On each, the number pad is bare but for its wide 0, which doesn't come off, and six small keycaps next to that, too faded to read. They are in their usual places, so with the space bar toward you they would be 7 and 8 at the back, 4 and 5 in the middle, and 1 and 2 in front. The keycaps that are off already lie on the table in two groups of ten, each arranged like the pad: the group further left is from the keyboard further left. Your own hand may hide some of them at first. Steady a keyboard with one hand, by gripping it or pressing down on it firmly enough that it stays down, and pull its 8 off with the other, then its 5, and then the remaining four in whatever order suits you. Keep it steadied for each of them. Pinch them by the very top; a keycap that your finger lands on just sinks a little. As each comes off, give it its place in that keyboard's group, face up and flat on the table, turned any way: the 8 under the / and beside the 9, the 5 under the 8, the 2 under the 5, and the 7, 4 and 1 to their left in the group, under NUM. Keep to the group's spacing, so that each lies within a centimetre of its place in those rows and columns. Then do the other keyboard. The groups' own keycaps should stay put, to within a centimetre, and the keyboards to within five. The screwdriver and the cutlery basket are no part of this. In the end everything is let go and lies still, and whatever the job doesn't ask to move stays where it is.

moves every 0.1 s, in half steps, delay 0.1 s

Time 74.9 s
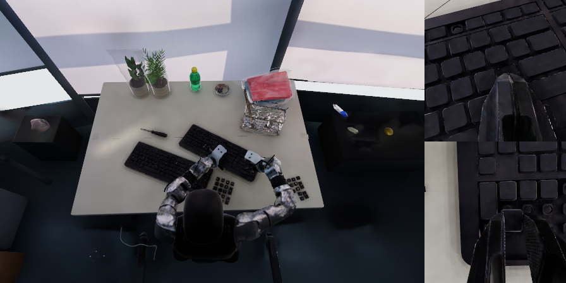C562 R550773359455586524549502587015e574722304 L521779379558558558569502428000e468740318

R559482467503526505490 L460572468476494517500
R554484471503526505490 L460572468476494517500
R553486475505526505490 L460572468477494517500
R559486475505526503490 L460572468476494517500
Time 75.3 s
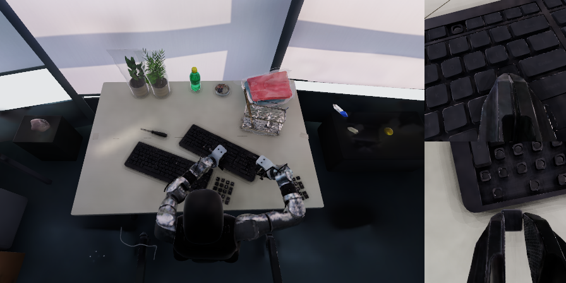C562 R562771351460587530563503577015e579716295 L521779379558558557569502428000e468740318

R565488470505528503490 L460572468476494517500
R542488485507518504490 L460572468476494517500
R544490488507520504490 L460572468478494515500
R556490482506524501490 L460572468478494515500
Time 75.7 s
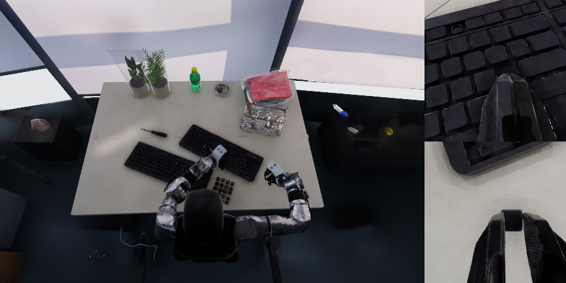C562 R571770345463586535573503568015e580711288 L521779379558558557569502428000e468740318

R575492468504530501490 L460572468477494517500
R548490487506522501490 L460572468476494517500
R550490487506522501490 L460572468476494517500
R560492479504524499490 L460572468476494517500
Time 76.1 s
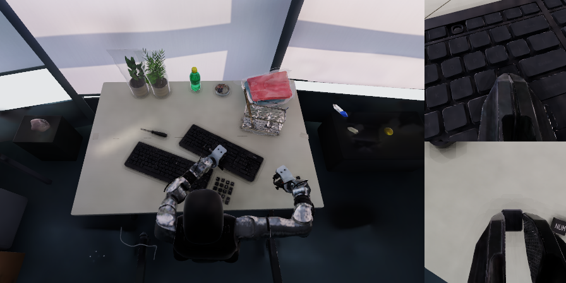C562 R581770340468586540582503557014e580706285 L521779379558558558570502428000e468741318

R580494465502530499490 L460572468476494517500
R556494480504522499490 L460572468476494517500
R554496480504522499490 L460572468476494517500
R555500476502522499490 L460572468476494517500
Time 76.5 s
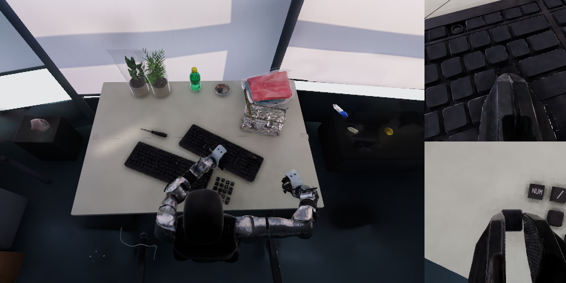C562 R590770336474585546589503546014e580704284 L521779379558558558569502428000e468740318

R562500471500522498490 L460572468476494517500
R554500478500520498490 L460572468476494517500
R538502480499514498490 L460572468478494515500
R531508483499512498490 L460572468478494515500
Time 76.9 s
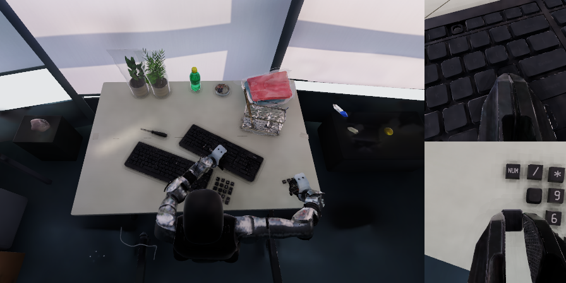C562 R598770333478584549593503537014e580705283 L521779379558558557569502428000e468740318

R529512482499510498490 L460572468478494515500
R530512484499510496490 L460572468476494517500
R527512482497508495490 L460572468476494517500
R524512483497508495490e503518488 L460572468476494517500
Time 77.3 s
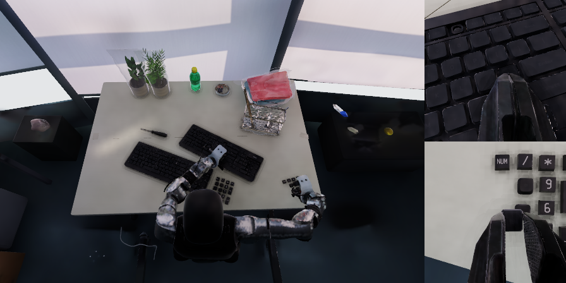C562 R601771331480584551595503532014e581707283 L521779379558558558569502428000e468741318

R524512485497508497490e502520490 L460572468476494517500
R527508488497508495490 L460572468476494517500
R524502493499506496490 L460572468476494517500
R520504486497504495490 L460572468477494517500
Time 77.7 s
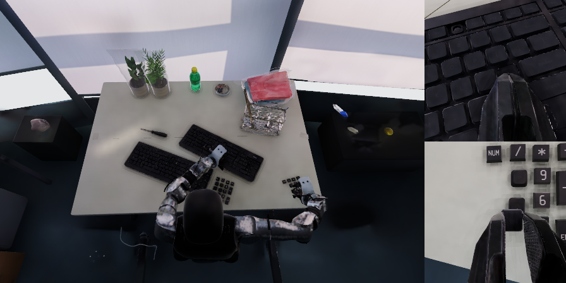C562 R603773330482584551596503529014e581710281 L521779379558558557569502428000e468740318

R513502489 L460572468477494517500
R511502490 L460572468476494517500
R510500492 L460572468476494517500
R510500492 L460572468476494517500
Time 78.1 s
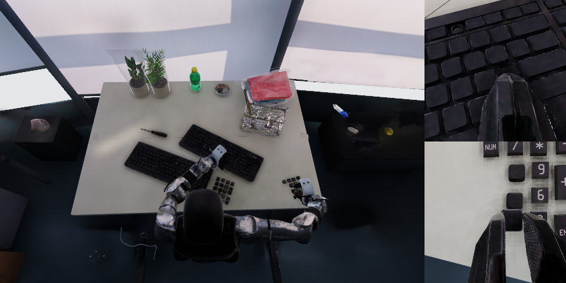C562 R603774330482584551596503529014e581710281 L521779379558558557569502428000e468740318

R510500494 L460572468478494515500
R507500497 L460572468478494515500
R505500497 L460572468478494515500
L460572468476494517500
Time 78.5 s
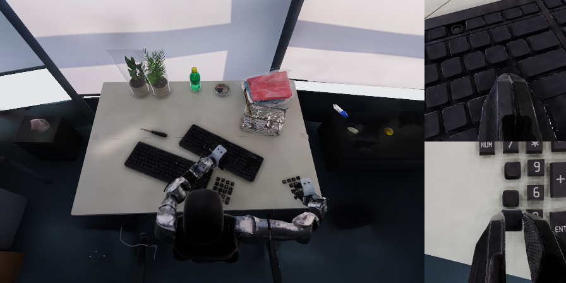C562 R605774329484585551596502528014e581710281 L521779379558558558569502428000e468741318

L460572468476494517500
L460572468476494517500
L460572468476494517500
R500524502 L460572468476494517500
R499548504 L460572468476494517500
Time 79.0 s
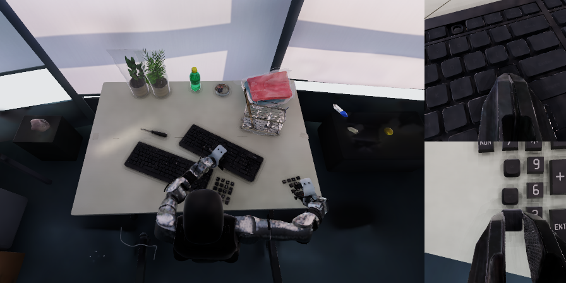C562 R605774329484585551596502528014e581711281 L521779379558558558569502428000e468740318

R501546502 L460572468476494517500
R506532491 L460572468476494517500
R504514493 L460572468476494517500
R499508498 L460572468477494517500
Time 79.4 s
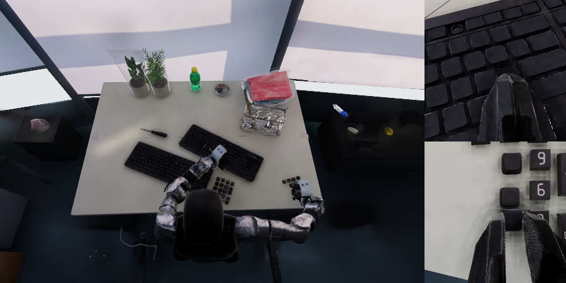C562 R605780330485585551596501528014e581717282 L521779379558558557569502428000e468740318

R496504499 L460572468477494517500
R496502501 L460572468476494515500
R496498501 L460572468476494515500
R496494501 L460572468476494515500
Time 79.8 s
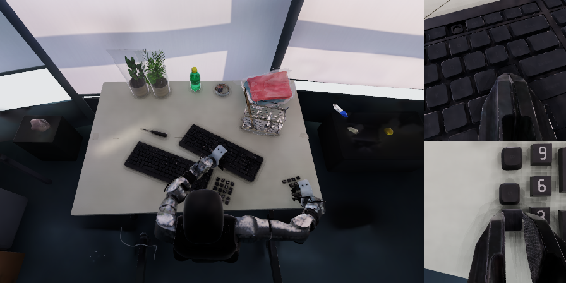C562 R605781329485585550596501528014e581717282 L521779379558558557569502428000e468740318

R498494501500500502514 L460572468477494517500
R497496503501500502506 L460572468477494517500
R497498503 L460572468476494517500
L460572468476494515500
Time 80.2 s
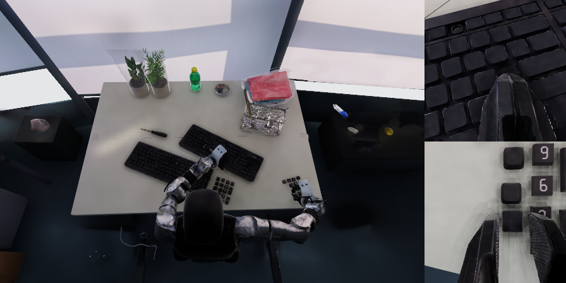C562 R605780329484586549596501528021e581717282 L521779379558558557569502428000e468740318

L460572468476494515500
L460572468478494515500
L460572468476494517500
R490472508 L460572468476494517500
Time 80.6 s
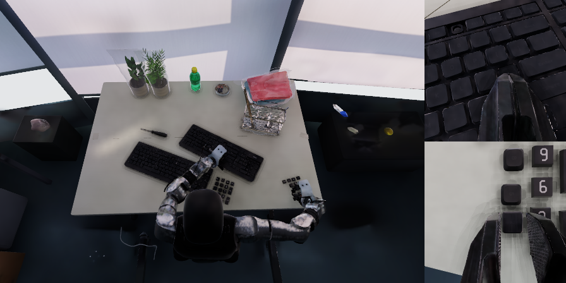C562 R605780329484585550596502528020e581716282 L521779379558558557569502428000e468740318

R480446516 L460572468476494517500
R453454534500490502510 L460572468478494515500
R430474552503480505510 L460572468477494517500
R429492549501476502505 L460572468477494517500
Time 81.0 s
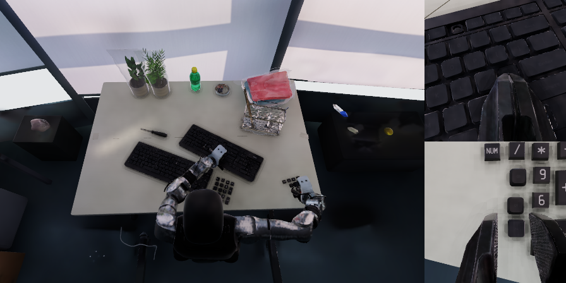C562 R601773332483585549595502531027e581709282 L521779379558558557569502428000e468740318

R437496543499474498500 L460572468476494517500
R435500542497474497500 L460572468476494517500
R440504537497476497500 L460572468476494517500
R438508535495474497500 L460572468476494517500
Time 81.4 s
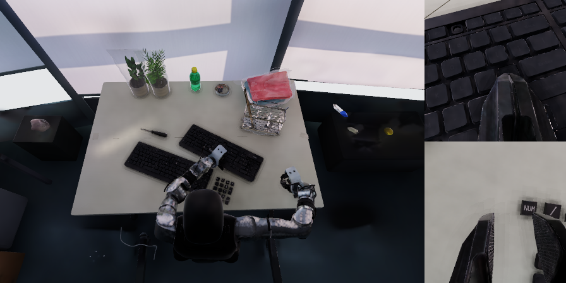C562 R588771342474584548589502545029e581710285 L521779379558558557569502428000e468740318

R438506537497472497500 L460572468477494517500
R440506535497474497500 L460572468477494517500
R440506535497474495500 L460572468477494517500
R439504539497472495500 L460572468476494515500
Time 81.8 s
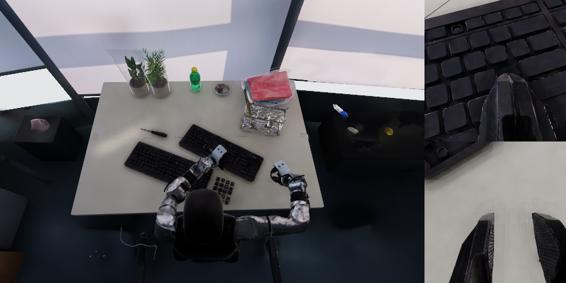C562 R578772350467584543582502557029e580715290 L521779379558558557569502428000e468740318

R441502540497474495500 L460572468476494515500
R444504538497474495500 L460572468476494515500
R443502540497474495500 L460572468477494517500
R445502541499476496500 L460572468477494517500
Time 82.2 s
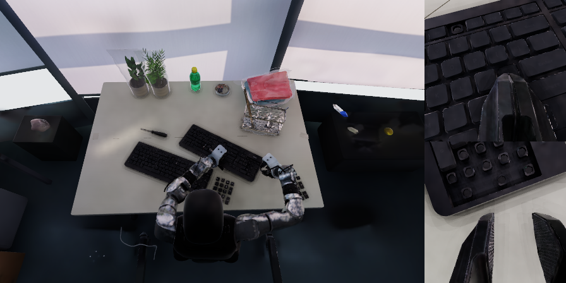C562 R565772357460584537571503570029e578719297 L521779379558558557569502428000e468740318

R445502541499476494500 L460572468476494517500
R443500542499474496500 L460572468476494515500
R444498545501474496500 L460572468476494515500
R454502539501474496500 L460572468477494517500
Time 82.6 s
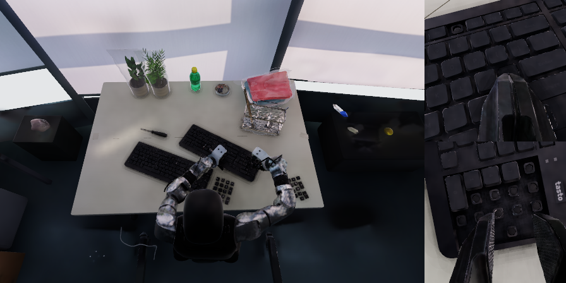C562 R555773365455584530560504580029e572723306 L521779379558558557569502428000e468740318

R462504532503476495500 L460572468477494517500
R469502528503478495500 L460572468477494517500
R474498525503482497500 L460572468476494515500
R481496518503488497500 L460572468476494515500
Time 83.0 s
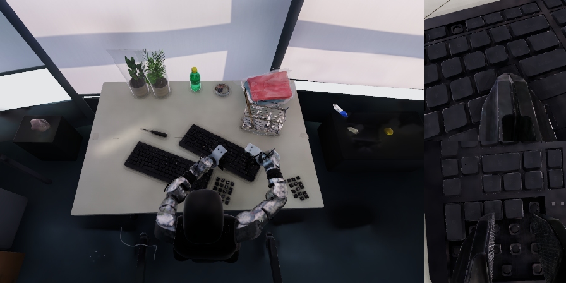C562 R548774369453585524550504587029e567725313 L521779379558558557569502428000e468740318

R491502510503492497500 L460572468476494517500
R494504507505494497500 L460572468477494517500
R492506506504494499500 L460572468477494517500
R495506505 L460572468476494515500
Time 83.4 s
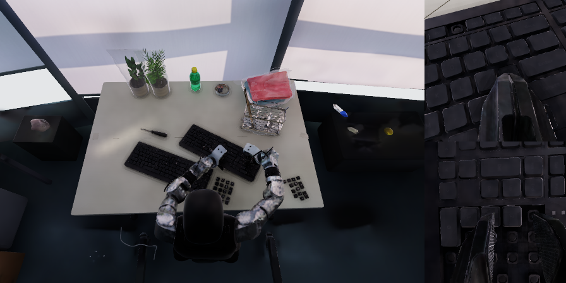C562 R547776370452585522547504588029e564725315 L521779379558558557569502428000e468740318

R494508507 L460572468476494515500
R494508507 L460572468476494515500
R494504507 L460572468477494517500
R495500505 L460572468477494517500
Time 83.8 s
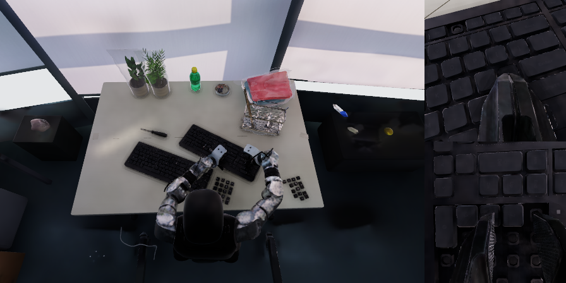C562 R547778370452585522547503588029e564727315 L521779379558558557569502428000e468740318

R493500504 L460572468477494517500
R493500504 L460572468476494515500
R493500504 L460572468476494515500
R493500504 L460572468476494515500
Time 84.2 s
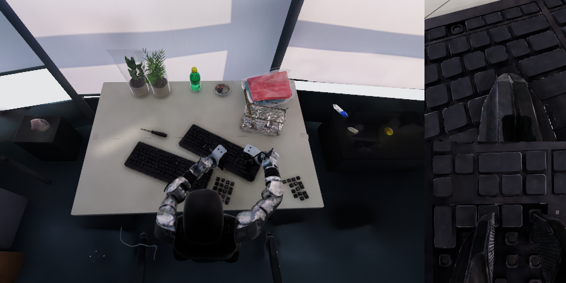C562 R548778370452585522546503589029e563727316 L521779379558558557569502428000e468740318

R493500503 L460572468477494517500
R494500501 L460572468477494517500
R494500501 L460572468476494517500
R494500501 L463572467476494515500
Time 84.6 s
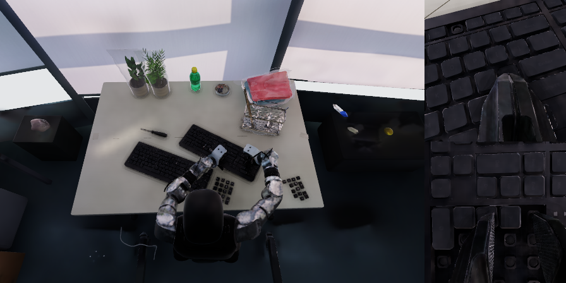C562 R547778371452585523546502589029e563727316 L521779379558558557569502428000e468740318

R494500501 L460572468476494515500
R496500499 L460572468478494515500
R496500499500498500471 L460572468477494517500
R496500499500500500471 L460572468476494517500
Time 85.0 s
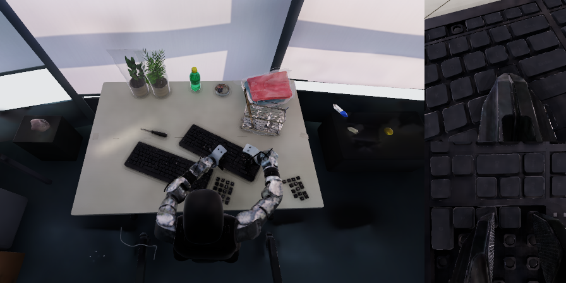C562 R547778371452585523546502589022e563727316 L521779379558558557569502428000e468740318

R500490502500502500485 L460572468476494517500
R499478504500500500487 L460572468476494517500
R501468502500500500487 L460572468477494517500
R501458502502500500487 L460572468476494517500
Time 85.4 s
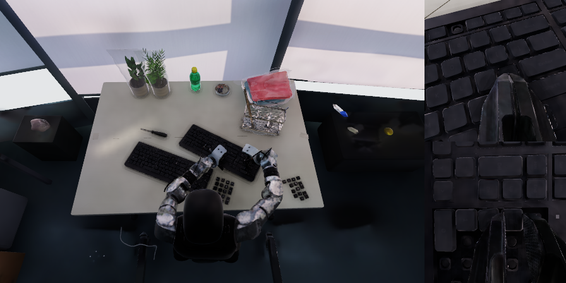C562 R547778371454586522546502589014e564726315 L521779379558558557569502428000e468740318

R527460488501514502490 L460572468476494517500
R550472473503530503490 L460572468476494517500
R536480478503524505490 L460572468478494515500
R530480478505522505490 L460572468478494515500
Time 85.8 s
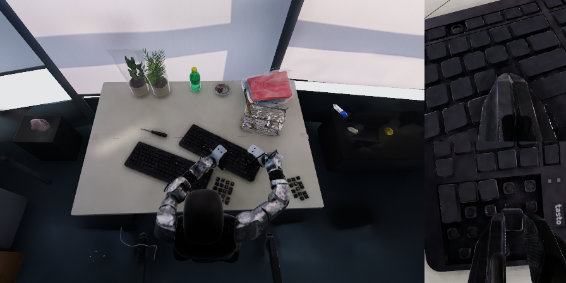C562 R554775366458587526555502583014e569724310 L521779379558558557569502428000e468740318

R542482477505526505490 L460572468478494515500
R552484469505528503490 L460572468476494517500
R549480474507528506490 L460572468476494517500
R556482472507530504490 L460572468476494517500
